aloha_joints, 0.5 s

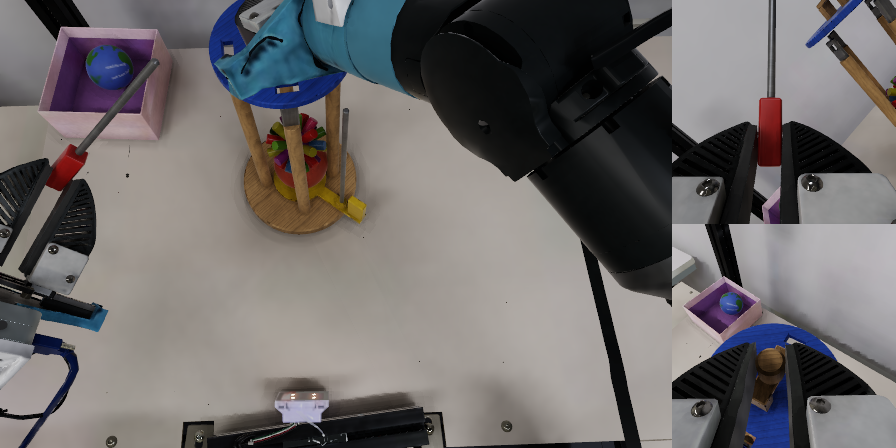R joints 35 92 -95 -2 42 2, 406 0 332, 69 47 -55, 57 -82 1, 20. L joints -1 50 -10 34 -45 18, 289 190 264, 91 -40 10, -22 -67 -70, 15. Camera 118 -34 622, 33 -2 -94, -4 -100 1
[-0.026, 0.870, -0.180, 0.587, -0.793, 0.320, 0.16, 0.610, 1.598, -1.663, -0.042, 0.726, 0.034, 0.21]

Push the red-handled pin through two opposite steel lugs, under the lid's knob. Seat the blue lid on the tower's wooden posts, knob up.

[-0.026, 0.870, -0.180, 0.587, -0.793, 0.320, 0.00, 0.615, 1.572, -1.609, -0.045, 0.693, 0.046, 0.00]
